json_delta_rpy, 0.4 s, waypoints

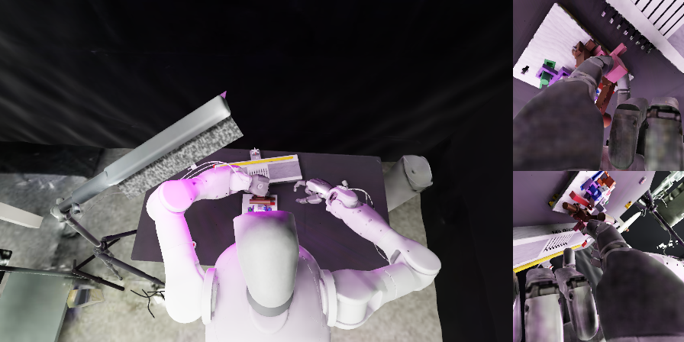R 409 -141 126, -10 64 -76, -99 -13 3, 36, tips -47 -73 199, -45 -119 200, -26 -79 97, -5 -80 91, 14 -85 82. L 450 25 70, 30 -4 -95, 1 -100 4, 14, tips -39 90 190, -39 113 191, -22 83 95, -3 85 90, 15 90 78. Camera 7 29 1301, 40 1 -91, 1 -100 -1

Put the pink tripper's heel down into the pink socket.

{"right": {"position": {"x": -0.5, "y": -0.2, "z": 0.0}, "rotation": {"roll": -0.2, "pitch": -0.1, "yaw": -0.1}, "grip": 0.40, "thumb": {"thumb_x": 0.4, "thumb_y": -0.8, "thumb_z": -0.2}, "index": {"index_x": 0.0, "index_y": 0.1, "index_z": 0.0}, "ring": {"ring_x": 0.0, "ring_y": 0.1, "ring_z": 0.1}}, "left": {"position": {"x": 0.0, "y": 0.0, "z": -4.0}, "grip": 0.00, "thumb": {"thumb_x": 0.0, "thumb_y": -0.1, "thumb_z": 0.0}, "index": {"index_x": 0.1, "index_y": -0.2, "index_z": -0.1}, "middle": {"middle_x": 0.0, "middle_y": 0.1, "middle_z": -0.1}}}
